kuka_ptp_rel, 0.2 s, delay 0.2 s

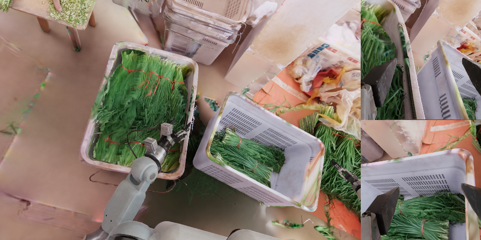R joints -107 2 67 66 90 -35 -35, 536 -644 488, 77 25 -59, 1 -93 -37, 77. L joints 78 -74 -28 -128 -54 32 -14, 505 132 460, 91 -34 -24, -16 -82 55, 77. Camera 82 265 1411, 41 -12 -91, 24 -94 23

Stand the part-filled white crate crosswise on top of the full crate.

R: PTP_REL {A1 -3.89, A2 -3.00, A3 -2.35, A4 -4.38, A5 4.74, A6 2.06, A7 -2.93}
R: GRIP(77.3)
L: PTP_REL {A1 -3.03, A2 0.18, A3 2.93, A4 1.33, A5 -2.89, A6 0.22, A7 -3.92}
L: GRIP(77.4)
